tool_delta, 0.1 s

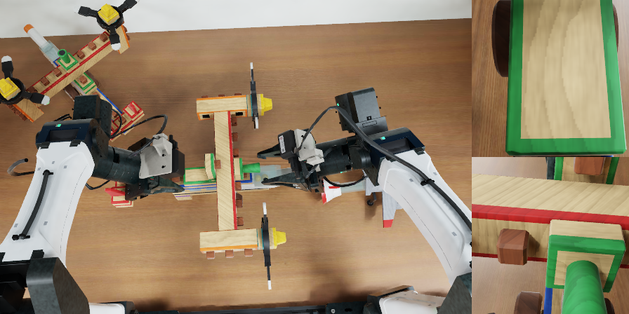R 51 657 233, -93 35 -9, -11 -4 99, 42. L -120 710 231, 71 70 4, 6 -1 -100, 32. Camera 893, -1 93 36, 100 1 0

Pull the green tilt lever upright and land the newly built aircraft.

R494503511498496507499 L500500500500500500468
